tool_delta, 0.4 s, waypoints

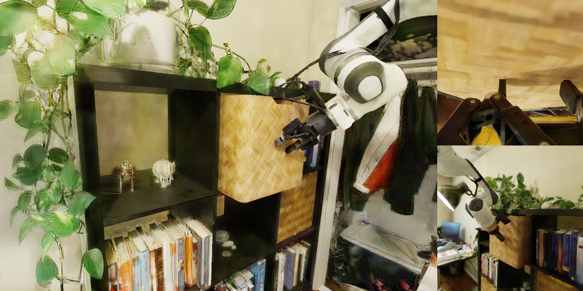R 213 126 694, -70 62 36, 70 47 55, 62. Camera 646, 1 18 98, 100 -3 0

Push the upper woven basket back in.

R514506514498500500499
